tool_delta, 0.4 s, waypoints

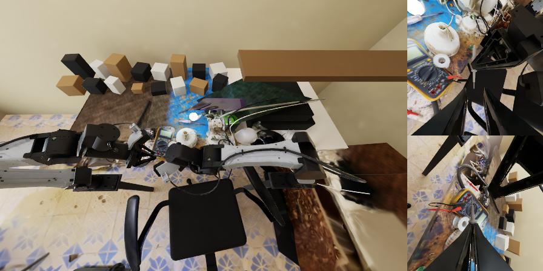R -148 504 165, -72 60 35, -38 -76 52, 7. L -208 474 150, 68 73 11, 54 -39 -74, 29. Camera 657, 1 89 45, 100 -1 0

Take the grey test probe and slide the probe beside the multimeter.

R502502498499501500493 L504500506502503502501
